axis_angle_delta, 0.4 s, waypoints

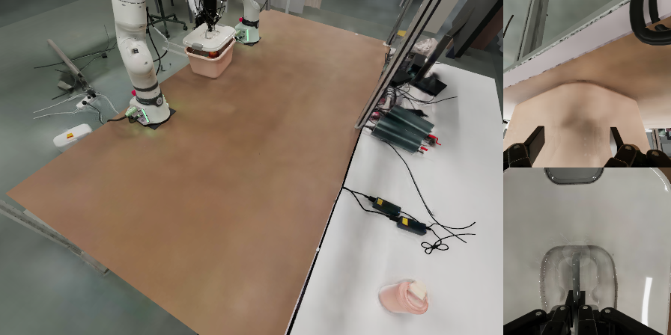R -28 51 234, -4 -4 -100, 99 13 -5, 8. L -145 172 76, 69 -52 -50, 60 80 0, 75. Camera 856 -1156 868, -24 55 -80, 88 47 6

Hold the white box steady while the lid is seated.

right position: -0.1 -0.2 -0.8; rotation: 0.45 -0.89 -0.03 1.0; gripper: 0.0
left position: 1.3 -0.9 -0.4; rotation: 0.36 -0.58 -0.73 0.2; gripper: 7.5
